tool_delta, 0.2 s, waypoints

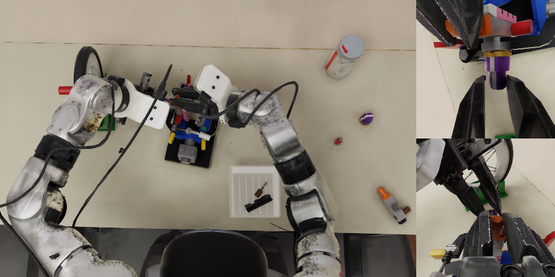R -55 803 280, -89 36 28, 34 13 93, 12. L -97 839 286, 50 83 25, -34 46 -82, 15. Camera 938, 0 97 25, 100 0 0

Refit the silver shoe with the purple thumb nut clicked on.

R499503500502501507488 L503500499536500517485
